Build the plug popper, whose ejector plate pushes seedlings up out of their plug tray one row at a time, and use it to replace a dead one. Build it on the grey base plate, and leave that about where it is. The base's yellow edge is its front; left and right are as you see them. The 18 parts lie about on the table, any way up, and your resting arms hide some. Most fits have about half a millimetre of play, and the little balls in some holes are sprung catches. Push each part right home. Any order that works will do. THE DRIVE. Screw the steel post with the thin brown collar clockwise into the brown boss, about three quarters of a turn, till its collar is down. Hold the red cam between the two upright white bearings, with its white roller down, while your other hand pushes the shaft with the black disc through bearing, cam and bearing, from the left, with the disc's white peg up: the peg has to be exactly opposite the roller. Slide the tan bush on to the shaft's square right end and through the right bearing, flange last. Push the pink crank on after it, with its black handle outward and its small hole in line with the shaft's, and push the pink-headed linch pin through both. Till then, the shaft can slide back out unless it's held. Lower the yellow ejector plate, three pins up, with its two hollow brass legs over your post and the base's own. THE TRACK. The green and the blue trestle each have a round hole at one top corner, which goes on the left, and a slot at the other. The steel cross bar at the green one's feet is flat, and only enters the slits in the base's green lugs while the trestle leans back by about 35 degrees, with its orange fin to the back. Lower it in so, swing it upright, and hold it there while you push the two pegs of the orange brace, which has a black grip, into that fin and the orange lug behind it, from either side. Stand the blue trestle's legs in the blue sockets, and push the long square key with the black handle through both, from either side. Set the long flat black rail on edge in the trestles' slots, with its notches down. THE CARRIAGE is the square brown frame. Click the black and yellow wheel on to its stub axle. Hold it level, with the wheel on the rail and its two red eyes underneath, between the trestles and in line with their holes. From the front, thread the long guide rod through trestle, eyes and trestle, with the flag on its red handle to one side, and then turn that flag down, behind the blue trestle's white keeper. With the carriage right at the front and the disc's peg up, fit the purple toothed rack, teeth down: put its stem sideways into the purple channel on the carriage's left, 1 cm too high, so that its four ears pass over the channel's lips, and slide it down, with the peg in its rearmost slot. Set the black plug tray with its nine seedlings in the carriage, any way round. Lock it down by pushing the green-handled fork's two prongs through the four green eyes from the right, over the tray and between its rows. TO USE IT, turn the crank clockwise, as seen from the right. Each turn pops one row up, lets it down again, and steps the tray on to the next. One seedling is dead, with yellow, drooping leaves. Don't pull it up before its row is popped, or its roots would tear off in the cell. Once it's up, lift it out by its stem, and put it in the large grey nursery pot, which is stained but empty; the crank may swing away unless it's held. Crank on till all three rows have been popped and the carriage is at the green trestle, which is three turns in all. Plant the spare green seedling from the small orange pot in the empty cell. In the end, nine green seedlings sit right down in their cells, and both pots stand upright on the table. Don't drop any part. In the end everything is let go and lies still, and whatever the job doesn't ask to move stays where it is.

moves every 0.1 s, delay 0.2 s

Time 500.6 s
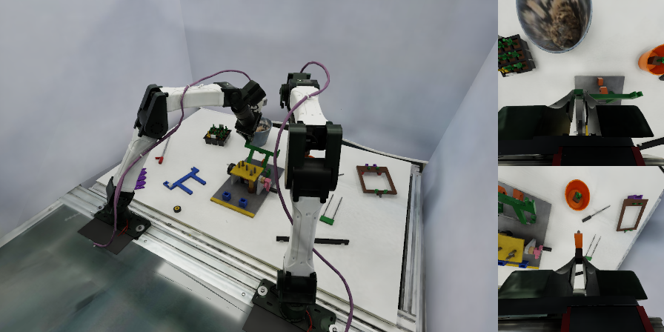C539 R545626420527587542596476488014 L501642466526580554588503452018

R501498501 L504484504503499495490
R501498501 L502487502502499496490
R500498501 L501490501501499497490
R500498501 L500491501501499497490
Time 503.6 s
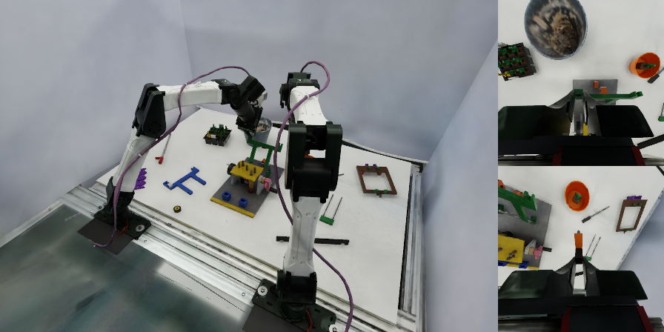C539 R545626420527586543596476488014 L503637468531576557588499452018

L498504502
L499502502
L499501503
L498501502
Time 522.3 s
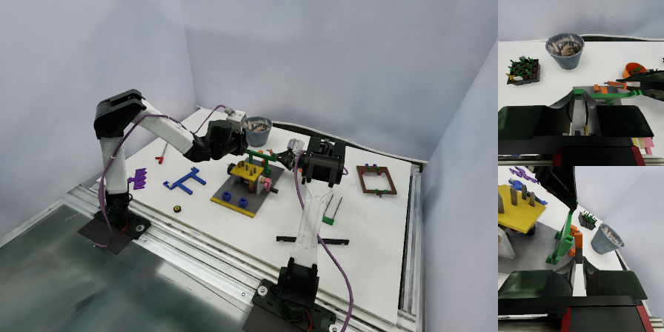C539 R523653449411498546540446574014 L496639455548521585587498451018

R497522496493500502490
R496522496493500502490
R496522496493500502490
R497522496493500502490
R496522496493500502490
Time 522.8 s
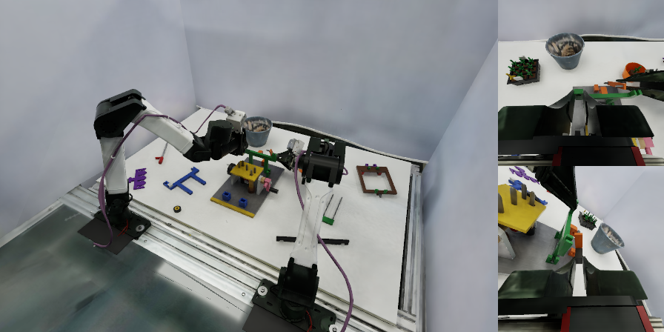C539 R523653449411498546540446574014 L496639455548521585587498451018

R496522496493500502490
R496521496493500502490
R496521496493500502490
R496521495493500502490
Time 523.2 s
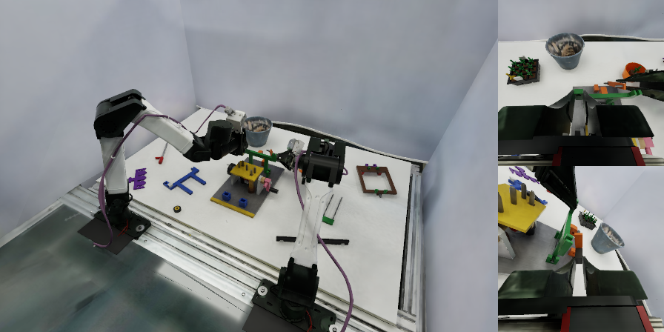C539 R524653449412498547540446574014 L496639455548521585587498451018

R496521495493500502490
R496521495493500502490
R496520495493500502490
R496520495493500502490
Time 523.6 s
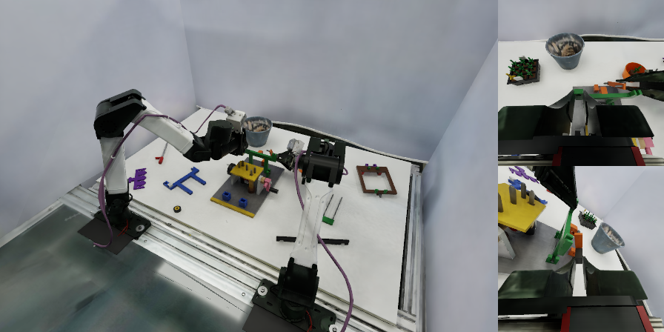C539 R524653449412498547540446574014 L496639455548521585587498451018

R496520495493500502490
R496520495494500502490
R496519495494500502490
R496519495494500502490
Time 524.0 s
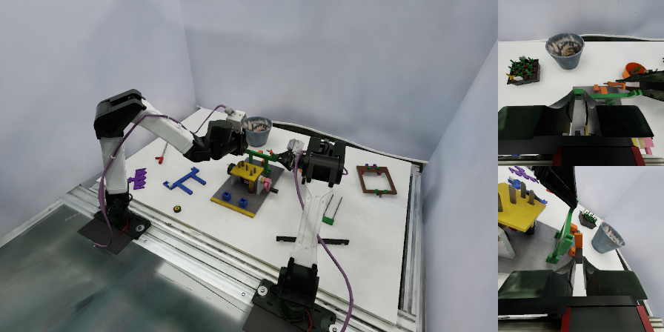C539 R524654449412498547540447574014 L496639455548521585587498451018

R496519495494500502490
R496519495494500502490
R496519495494500502490
R496518495494499502490
R496517496495499502490
R497513497496499502490
R497508498497499501490
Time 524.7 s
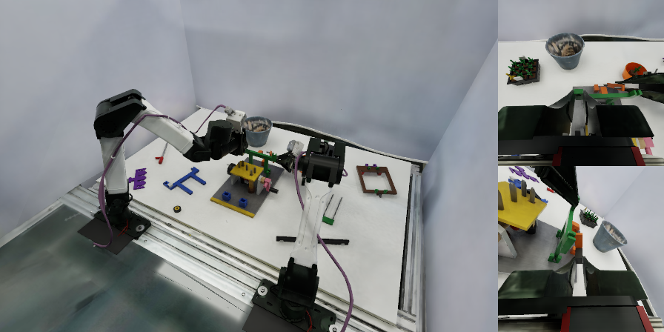C539 R523656449412499547541449575014 L496639455548521585587498451018

R497505498
R497504498
R497504498
R497504498
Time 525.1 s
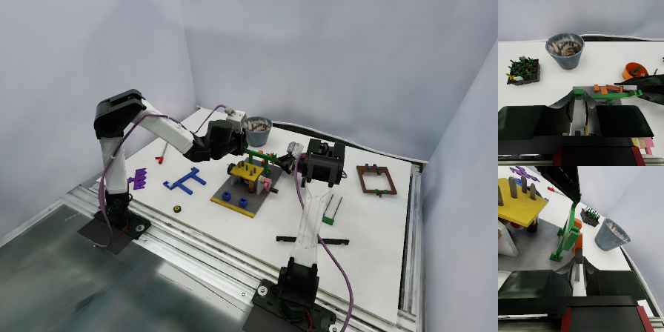C539 R523657448412499547542450576014 L496639455548521585587498451018

R497504498
R498503499
R498503499
R499502499
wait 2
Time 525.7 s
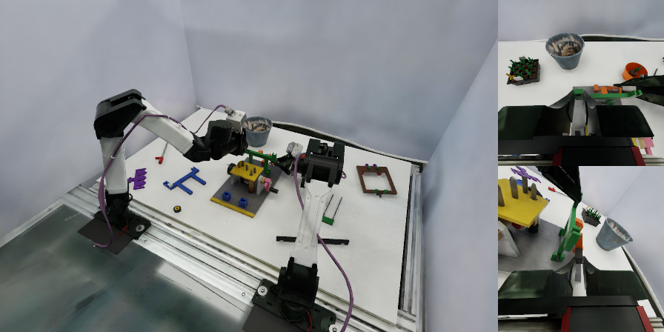C539 R523658448412499547541451577014 L496639455548521585587498451018

R499502501499500500490
R497503503499501500490
R496503503
R495501503
R497501503
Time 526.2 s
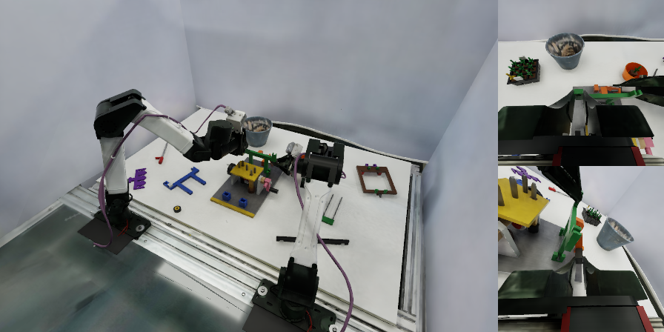C539 R522659448412499547542452577014 L496639455548521585587498451018

R499500502
hold
hold
hold
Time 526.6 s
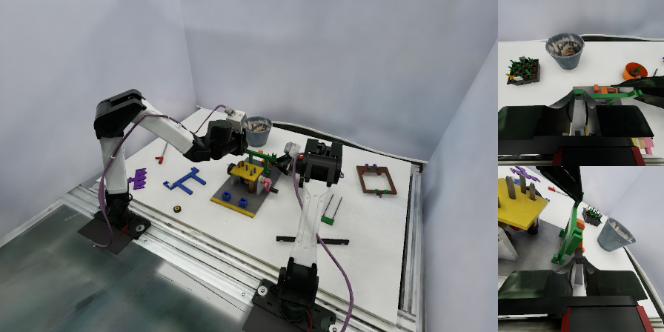C539 R521659449412499547542453577014 L496639455548521585587498451018

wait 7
R499500501
R498500502
R497500503
R496500503
R495499503
R495499503
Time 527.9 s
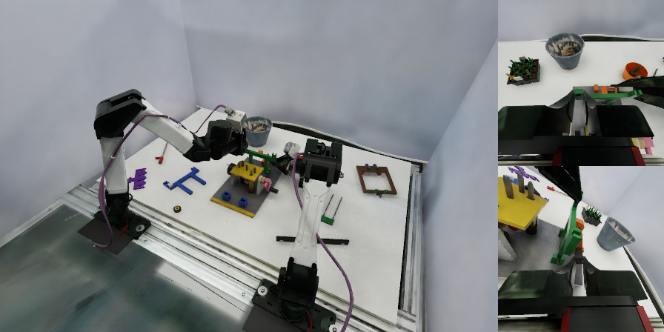C539 R521659449412499548542453577014 L496639455548521585587498451018

R496499503
R498499503
R499499502
R500499502
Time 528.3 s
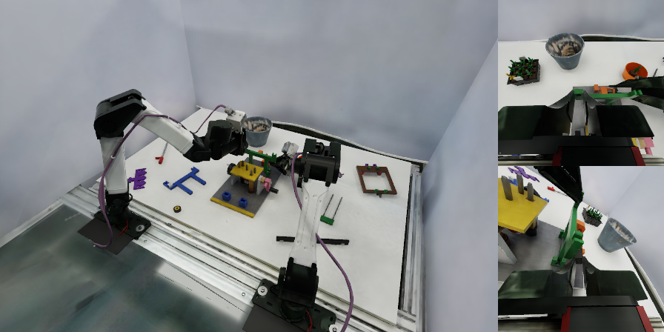C539 R519659449412500548542453577014 L496639455548521585587498451018

R500499502
R500498502
R500498502
R500499502
R500498502
R500498502
R500498502
R500498502
R500498502
R500498502
R500498502
R500498502
R500498502
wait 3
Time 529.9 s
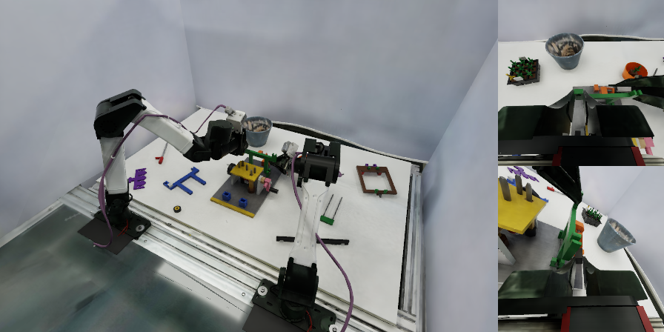C539 R519659450412499548542452577014 L496639455549521585587499451018

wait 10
R499500500
R498500501
R497500502
R496500502
R497500501
R498499501
hold
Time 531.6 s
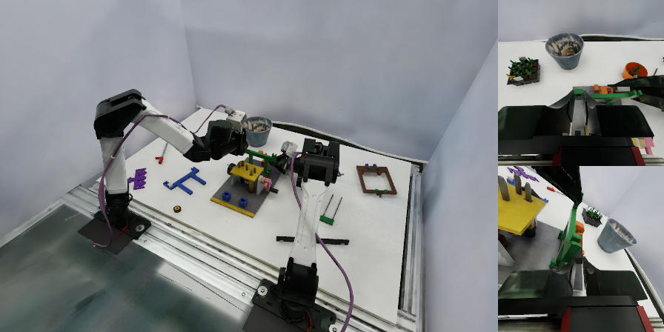C539 R518659450412499548542452577014 L496639455549521585587499451018

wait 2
R498499502
R497499503
R495499504
R494499504
R494499504
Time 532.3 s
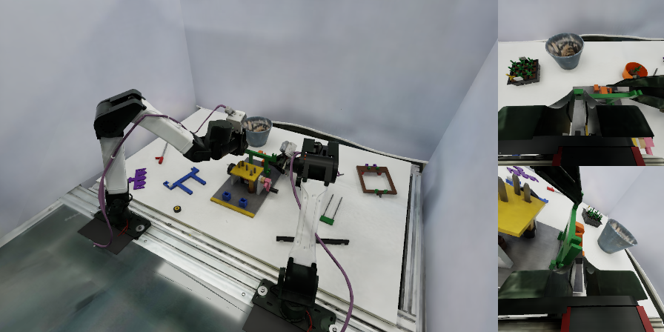C539 R518659451412500548542453577014 L496639455549521585587499451018

R493499504
R493499504
R495499503
R496499502
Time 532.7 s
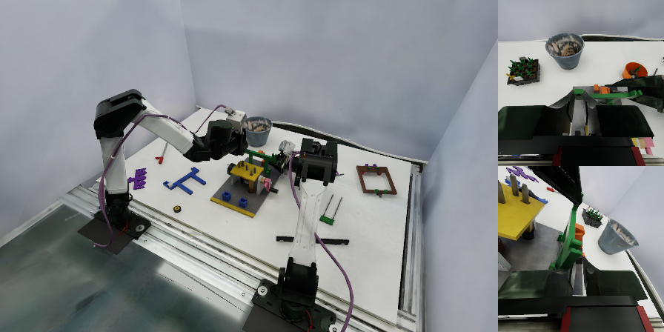C539 R517659451412500548542453577014 L496639455548521585587498451018

R496499502
R496499502
R496499502
R496499502
R496499502
R496499502
R496499502
R497499502
R497499502
R497499502
R497499502
R496499502 L500500500500500500520
R495499503 L500500500500500500520
R496499503 L500500500500500500519
R496499503
R496499502 L497502501501499503500
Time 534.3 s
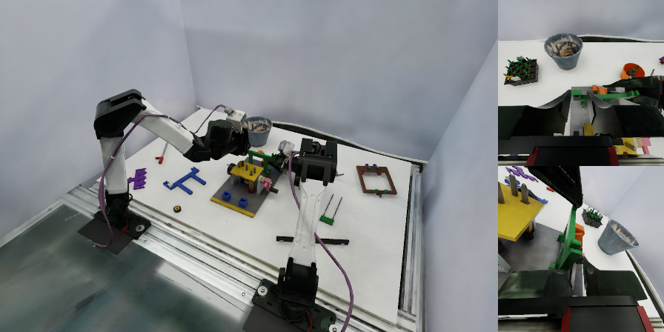C539 R516659452412500548542453577014 L497639454550520584587496450036

R496499502 L497502501501499503500
R497499502 L497502501501499503500
R497499502 L497502501501499503500
R497499502 L497502501501499503500
R497499502 L497502501501499503500
R497499502 L497502501500499503500
R497499502 L497502501500499503500
R497499502 L497502501500499503500
R497499502 L497502501500499503500
R497499502 L497501501501499503500
R497499502 L497501501
R497499502 L498500501
R497499502 L498500501
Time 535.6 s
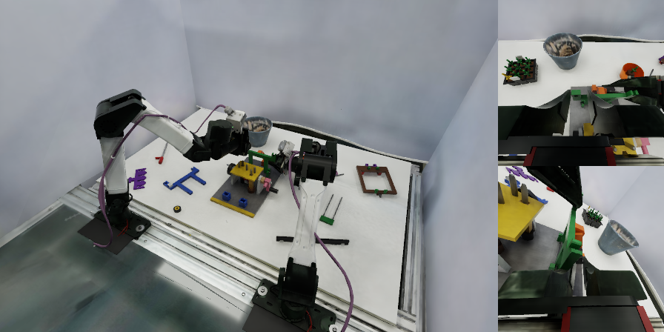C539 R516659452412500547542453577014 L497639454550521584586496450037

R497499502 L498500501
R497499502 L498501501
R497499502 L498500501
R497499502 L498501501
R497499502
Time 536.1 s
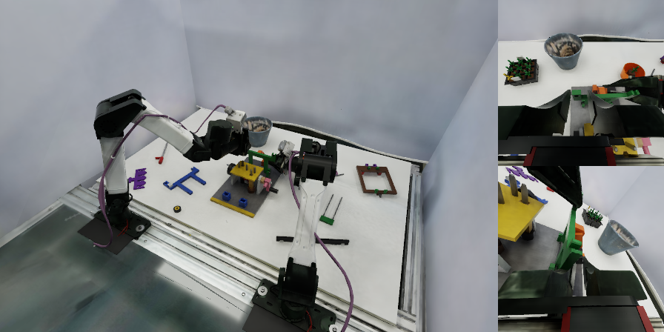C539 R516659452412500547542453577014 L496639455549521584587497450037

R497499502
R497499502
R499499501
R502499499
R504499499
R504499499500500500520
R503499499500500500520
R503499499500500500519
